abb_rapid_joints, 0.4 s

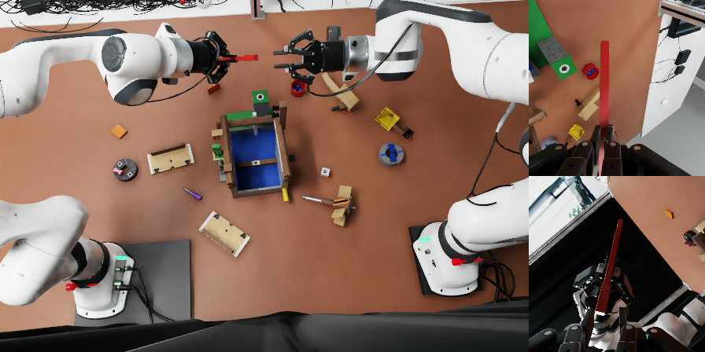R joints 2 0 30 -130 111 118 -6, 442 -38 401, 5 100 -7, -62 -2 -78, 31. L joints -120 -25 80 -135 43 175 -144, 484 84 362, 43 -63 -64, 80 -6 59, 10. Camera -165 28 1171, 35 -1 -94, -6 -100 -1
T_ROB_R: MoveAbsJ [1.8,-0.2,29.8,-130.1,111.2,117.9,-6.3], vmax, fine, tool0;
T_ROB_R: g_MoveTo 30.7;
T_ROB_L: MoveAbsJ [-119.9,-25.2,80.2,-134.7,43.2,175.5,-144.0], vmax, fine, tool0;
T_ROB_L: g_MoveTo 9.8;

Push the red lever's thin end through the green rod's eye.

T_ROB_R: MoveAbsJ [1.0,8.7,29.3,-127.9,115.2,106.5,1.0], vmax, fine, tool0;
T_ROB_R: g_MoveTo 30.6;
T_ROB_L: MoveAbsJ [-119.9,-25.2,80.2,-134.6,43.2,175.5,-144.0], vmax, fine, tool0;
T_ROB_L: g_MoveTo 0.0;
